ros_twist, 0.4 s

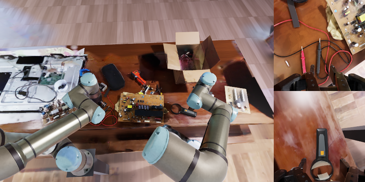R 310 -406 136, 0 -1 -100, -92 39 0, 69. L 334 208 138, -1 1 -100, -60 -80 0, 35. Camera -117 -25 1084, 50 -2 -86, -5 -100 -1

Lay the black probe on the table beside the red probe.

finished: true
